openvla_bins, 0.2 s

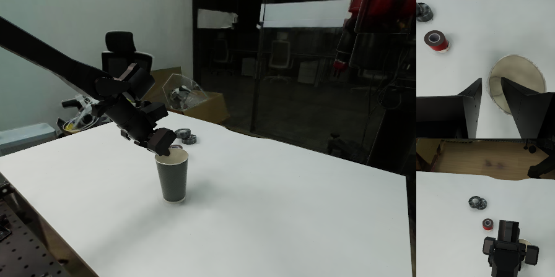R -122 34 621, 46 60 65, 69 22 -69, 28. Camera 432, 1 -90 -43

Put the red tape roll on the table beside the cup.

125 123 123 128 128 128 82
